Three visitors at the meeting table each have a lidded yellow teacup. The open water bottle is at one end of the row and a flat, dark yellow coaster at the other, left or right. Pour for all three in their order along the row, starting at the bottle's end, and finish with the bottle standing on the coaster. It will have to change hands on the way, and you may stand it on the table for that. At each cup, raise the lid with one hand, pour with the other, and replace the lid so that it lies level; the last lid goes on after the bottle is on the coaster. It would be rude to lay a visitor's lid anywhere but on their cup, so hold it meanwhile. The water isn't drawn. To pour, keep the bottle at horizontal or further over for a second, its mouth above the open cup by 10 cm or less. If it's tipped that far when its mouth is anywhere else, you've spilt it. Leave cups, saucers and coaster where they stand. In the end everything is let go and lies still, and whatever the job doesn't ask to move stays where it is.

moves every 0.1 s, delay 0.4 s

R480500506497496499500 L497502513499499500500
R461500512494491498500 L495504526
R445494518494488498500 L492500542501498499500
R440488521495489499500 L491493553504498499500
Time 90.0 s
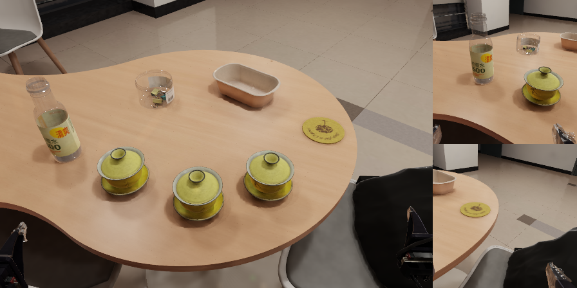C542 R575593316508512599600495492088 L423591311504513599600502495088

R436488523495488500492 L490489560506497499500
R436489523495488500492 L490487561507497500500
R434492522493487500490 L489492560505496499500
R433493522492486500494 L488497558502496499500
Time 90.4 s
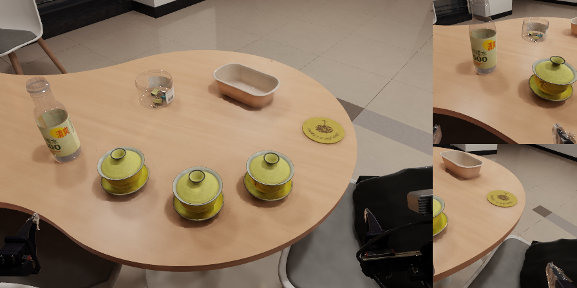C542 R559596320495524597599490507088 L421598322502523597600502498088

R432496521491486500491 L488500555501497499500
R432499520490485499494 L488502553500497499500
R432501519490485498491 L490502542
R432501519490485498494 L493502532500498499500
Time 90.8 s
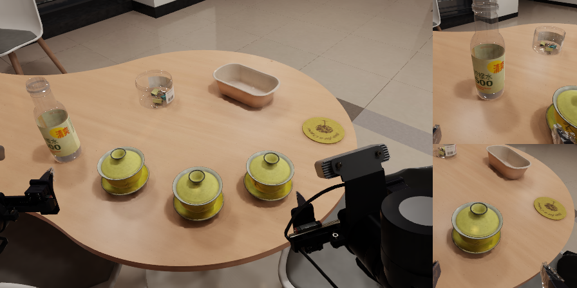C542 R534594329480535592596488526078 L418598345498521598600501502088

R432503518489484497491 L496501516
R433503518489484497494 L498500506
R433505518489485497491
R433506518490485497494
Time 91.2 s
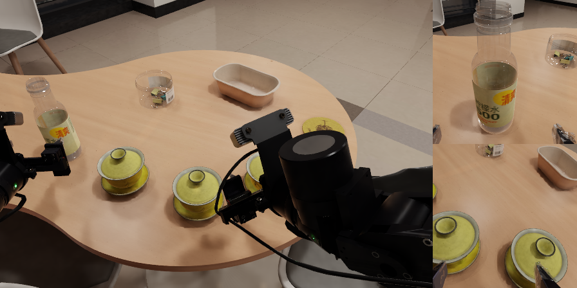C542 R508593338465546581589490544067 L415599363495522597600500505088

R436509518490485497494 L499498500
R438511518491486497500 L499498500
R452513515493490497500 L499498500
R465514511495493498500
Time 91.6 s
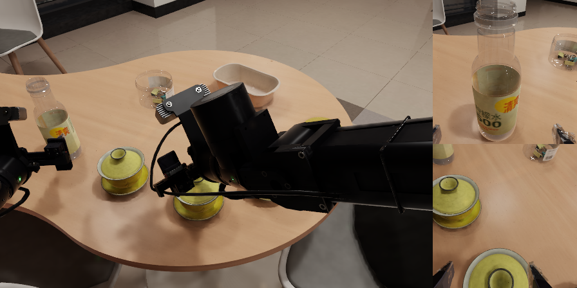C542 R483594347453557567580495560057 L414600366495523597600500506088

R483508505498496499500
R493502500
R498496499
R498495499
